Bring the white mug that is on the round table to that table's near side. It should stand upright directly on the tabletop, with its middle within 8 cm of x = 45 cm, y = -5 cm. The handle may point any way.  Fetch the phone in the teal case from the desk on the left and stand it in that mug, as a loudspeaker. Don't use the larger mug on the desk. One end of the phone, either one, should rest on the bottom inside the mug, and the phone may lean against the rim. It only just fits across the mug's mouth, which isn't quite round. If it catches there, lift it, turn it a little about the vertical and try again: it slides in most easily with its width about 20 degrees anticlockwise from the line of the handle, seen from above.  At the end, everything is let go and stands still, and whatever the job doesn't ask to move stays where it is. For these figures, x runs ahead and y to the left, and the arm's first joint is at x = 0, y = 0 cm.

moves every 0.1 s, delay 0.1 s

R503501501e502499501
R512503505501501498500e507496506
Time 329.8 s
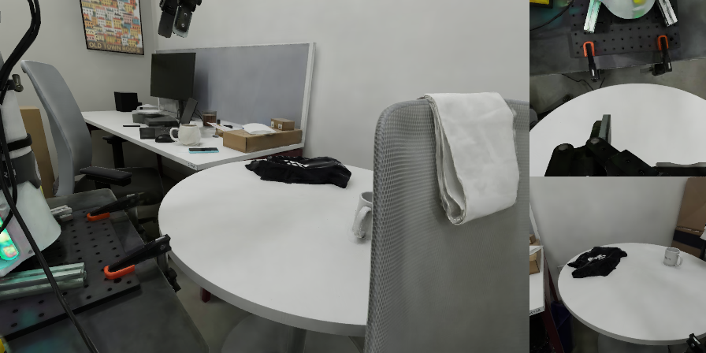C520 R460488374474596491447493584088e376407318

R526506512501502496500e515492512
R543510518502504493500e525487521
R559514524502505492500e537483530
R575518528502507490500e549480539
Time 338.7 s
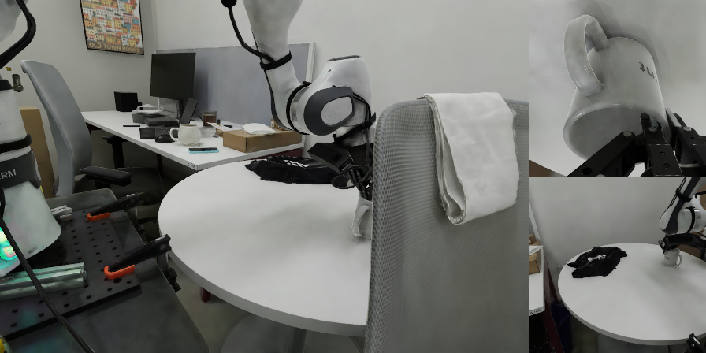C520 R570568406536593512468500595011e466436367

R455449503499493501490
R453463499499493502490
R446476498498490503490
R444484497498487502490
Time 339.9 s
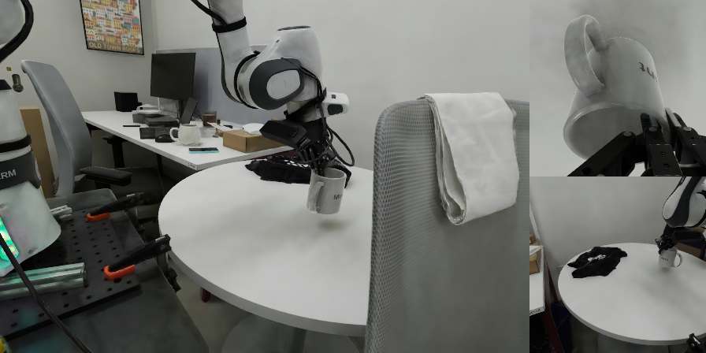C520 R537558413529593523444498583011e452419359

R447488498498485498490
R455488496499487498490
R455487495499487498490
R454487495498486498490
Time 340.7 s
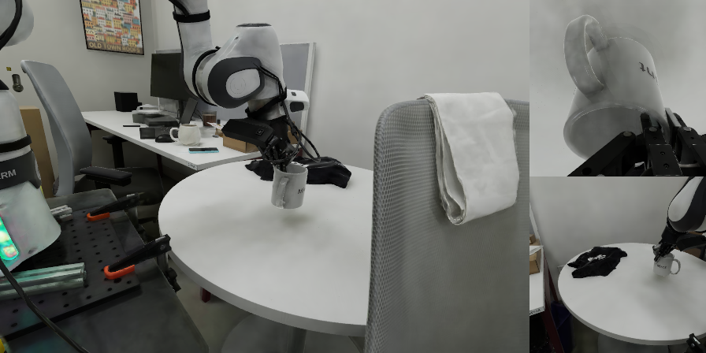C520 R513558418523593529426497567011e447414354

R453492495498483497490
R456499494498486497490
R460505493498489497490
R472503492498493497490
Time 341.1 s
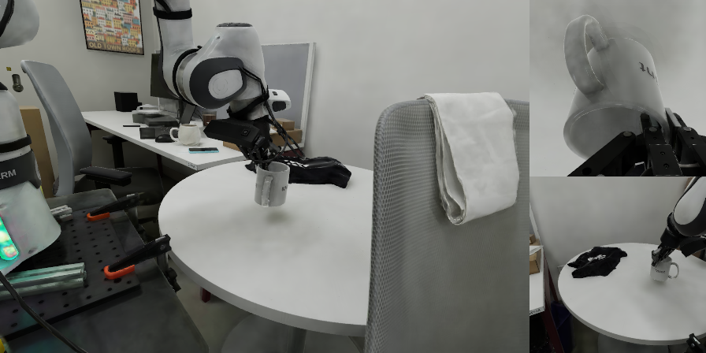C520 R501558419519593533418497557011e445412352

R482509493498495497490
R492513493498497497490
R497516493498498498490
R498514494
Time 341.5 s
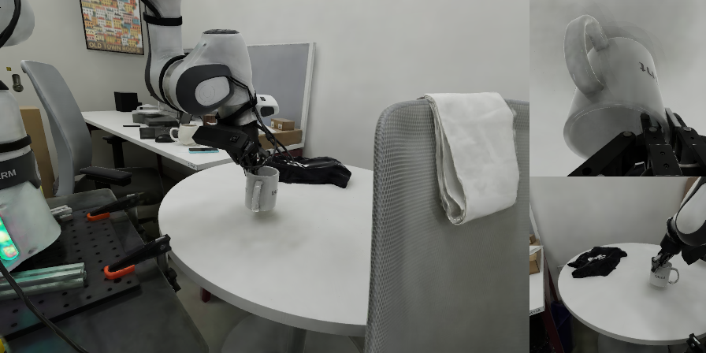C520 R495562419518593533416498554011e446413355

R500513496
R502510497
R504509498
R504506499
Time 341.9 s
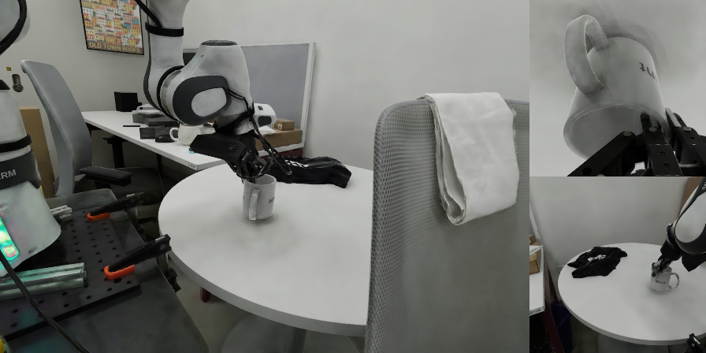C520 R494567418518593532415498553011e449416357

R504506499
R505505499
R505505498
R504505498
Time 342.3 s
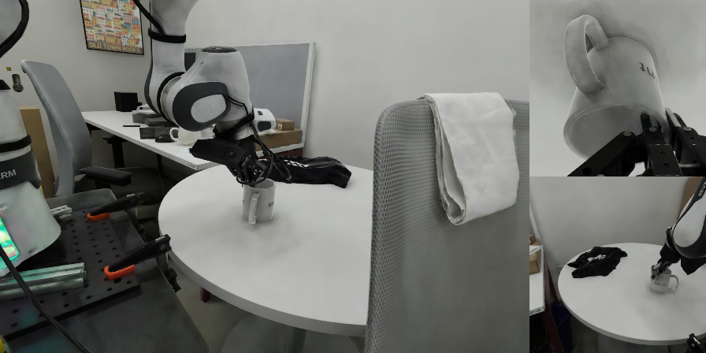C520 R494569418518593532415498553011e451418359

R503504497
R502504497
R502504497
R502504497
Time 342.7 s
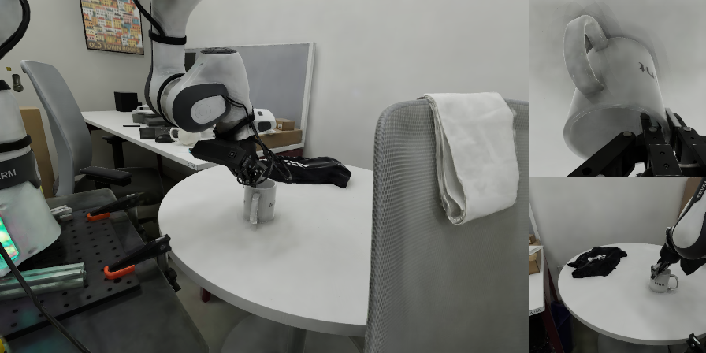C520 R494569418519593533415498553011e451418359

R502504497
R502504497
R502504497
R501504496
R501504496
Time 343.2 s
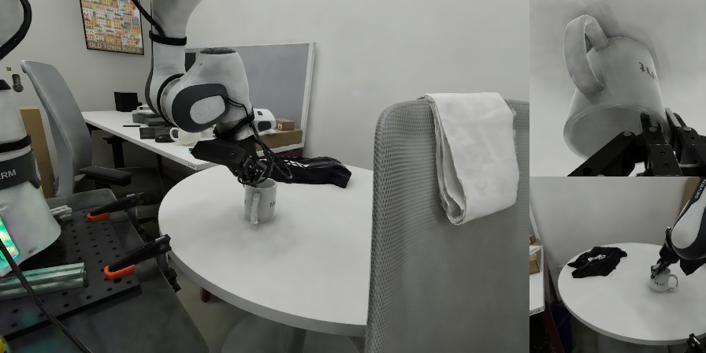C520 R494569418519593532415499553011e451418360

R501504496
R501504496
R500504496
R500504496
R500504496500500500530
R500504496500500500530
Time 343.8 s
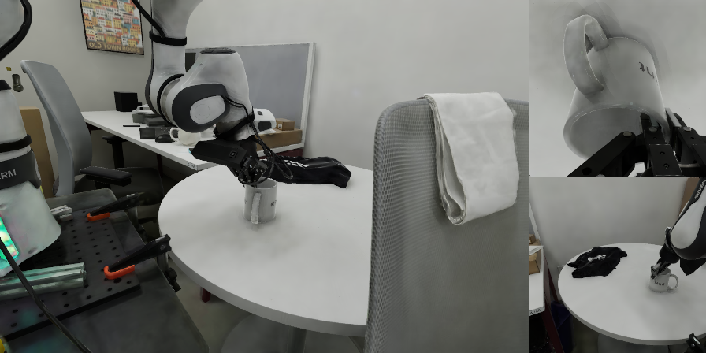C520 R495569418520593532415500553012e451418360

R500504497500500500528
R499501499500500500518
R499497501500500500509
R499495502
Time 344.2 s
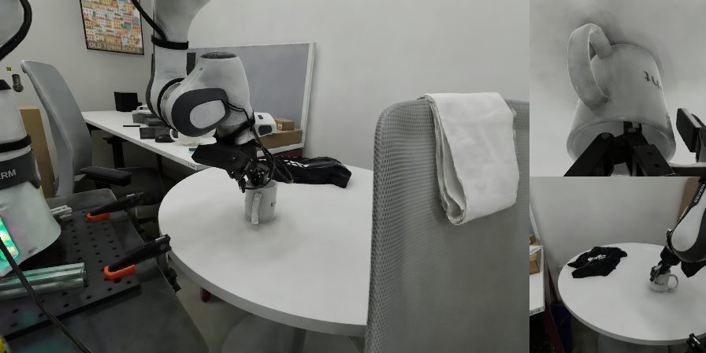C520 R495572417519593532415500552040e452419361

R499495502
R498495501
R498495501
R497495501
R497495501
R497495501
R496485498
R494474494
R492464492
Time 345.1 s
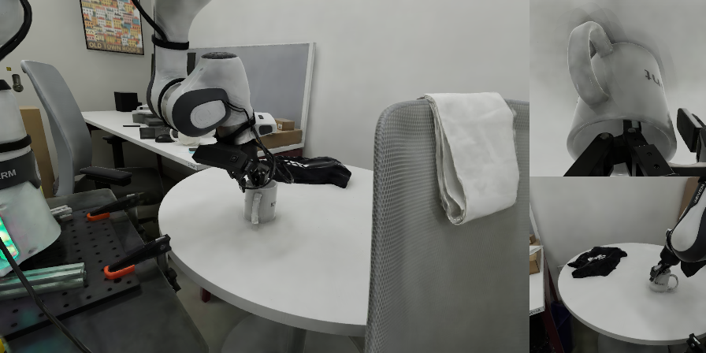C520 R495571417520593532415500552041e452419360

R489456488499500501500
R486447484494500504525
R486440482489500506525
R488435479485501507540
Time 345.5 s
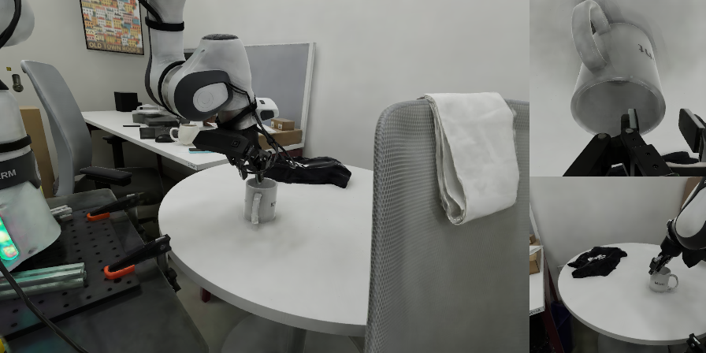C520 R495561419518592534414498552049e446413353

R489434475482501507535e413461474
R488452473483501506526e427470486
R487468473485501505517e440478494
R487480473485501505508e452484500
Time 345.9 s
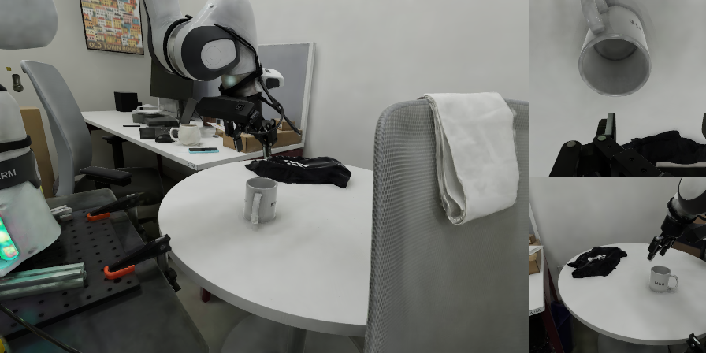C520 R495546420515594531415497552084e434406344

R488491472486500504500e461488506
R490499473487500503500e470491510
R492506475488500503500
R493511478490500502500
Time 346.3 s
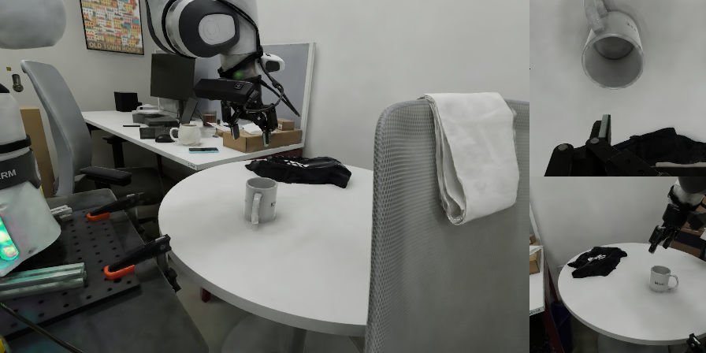C520 R494539419513595527415497552088e426403341

R493513481491500502500
R494512482492500502500
R494512482492501502500
R495512482492501501500
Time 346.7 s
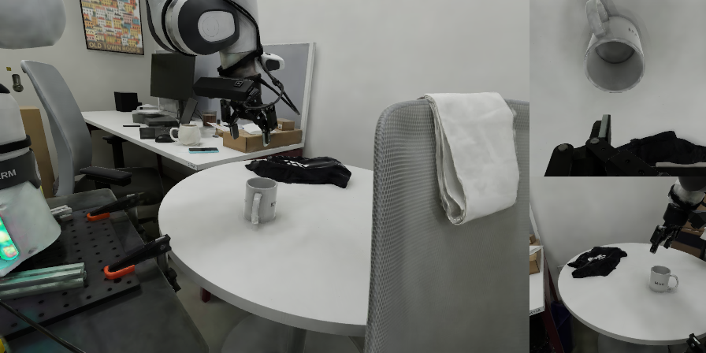C520 R494539418513596526415497552088e425402341

R494512483492501501500
R494513483492500501500
R494513483492500501500
R494513483492501502500
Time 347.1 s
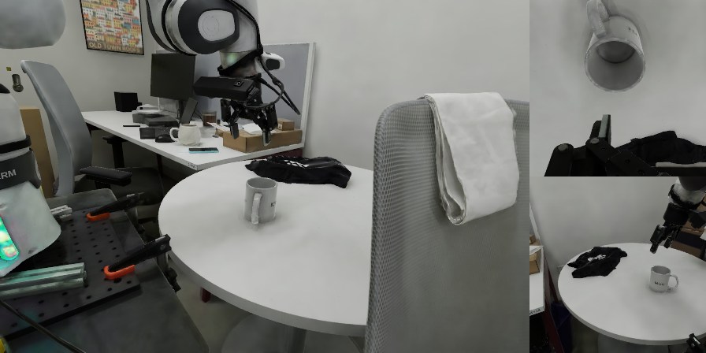C520 R494539418513596526415497552088e425402341

R494513483492501502500
R494513483492501502500
R494513483492500501500
R500500500500500500500
R500500500500500500500
hold
R498501499
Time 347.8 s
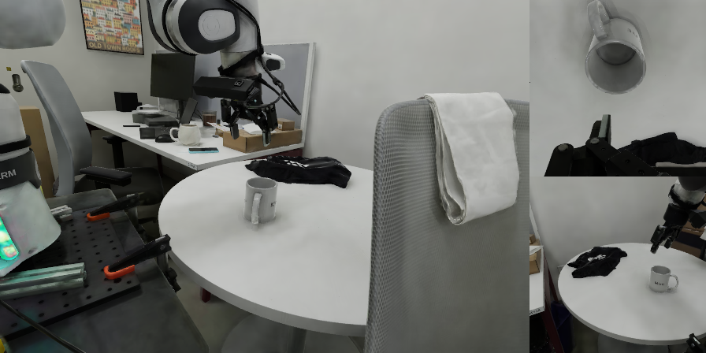C520 R494539417513596525415497552088e424402342

R497503498
R497503497
R498503497
R498503497
R498502499e499500502
R499499504500500500500e500500501
R501494511501500500500e502500500
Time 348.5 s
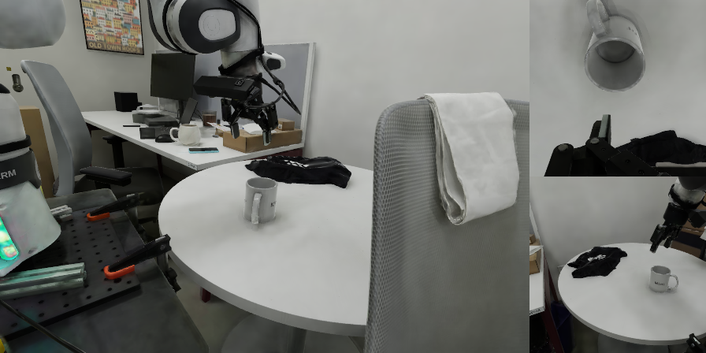C520 R494539418512596526415497552088e425402341

R503489520503500499500e504501499
R504483529504500500500e507502497
R505478537506501500500e510503496
R505473544507502500500e513504495
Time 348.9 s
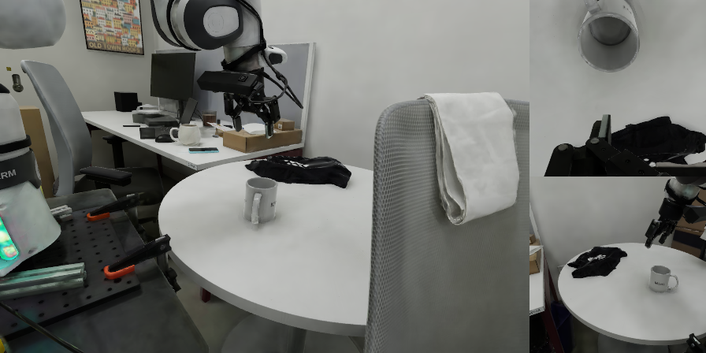C520 R496534425513594531414496551088e426403340

R505470550507502501500e517506494
R504468554508502502500e521508494
R503467557508502503500e526510496
R502468559508502504500e530512498
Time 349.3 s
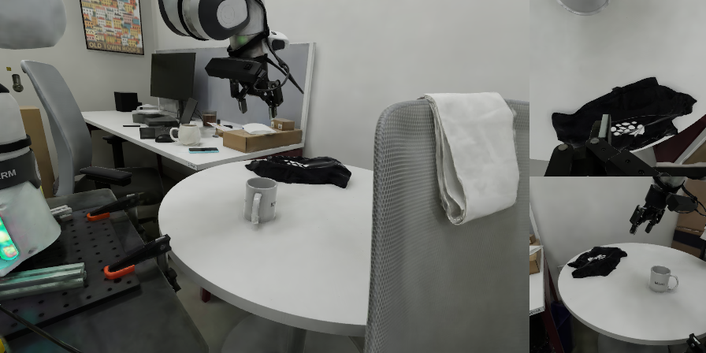C520 R498524441515590540414491551088e430404340

R500471561507503506500e534515501
R499475563506503507500e537518506
R497481564506504508500e540521512
R495488565505504508500e541524518
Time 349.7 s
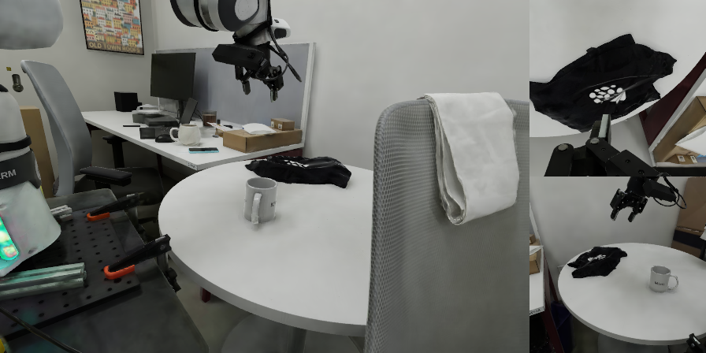C520 R498513461513586549416483551088e438408341

R493497566503504509500e542527525
R491507567501505509500e541531533
R489517568499505509500e539534541
R486528568497505509500e535537549
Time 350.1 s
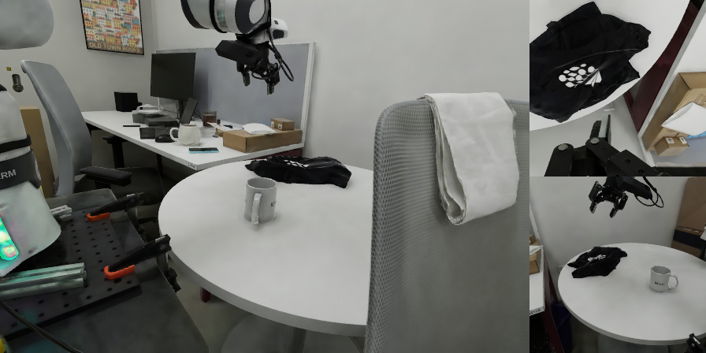C520 R496510481509584554419474553088e448414348

R482538568495506507500e530540556
R479548567494506505500e523543563
R475557566492506503500e515545568
R472564564491506501500e506547572
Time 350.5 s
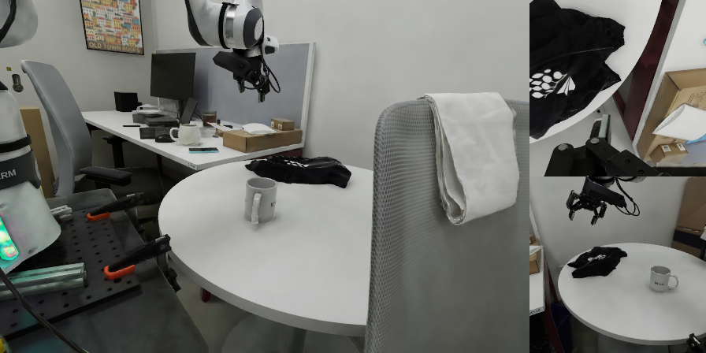C520 R489519501505585552424470557088e455423364

R468568562490506498500e496548574
R465570559490506494500e486549575
R463570556491505491500e477549573
R461569553492505488500e468549570
